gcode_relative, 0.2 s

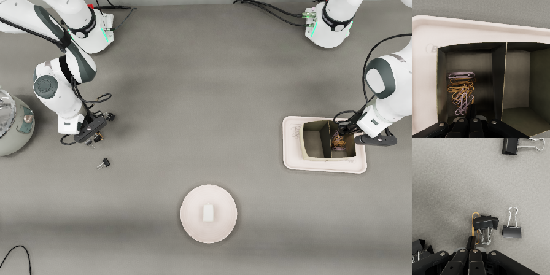R 434 -454 16, 0 -1 -100, 66 -75 0, 1. L 479 496 74, -2 -19 -98, 1 -98 19, 1. Camera 835 42 1035, -34 -4 -94, -1 100 -4

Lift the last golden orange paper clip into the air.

T1 G91 G1 X-0.3 Y0.2 Z-0.1 A0.0 B0.0 C0.0 S0.1
T2 G91 G1 X0.6 Y0.3 Z0.2 A0.3 B-0.1 C0.2 S0.0
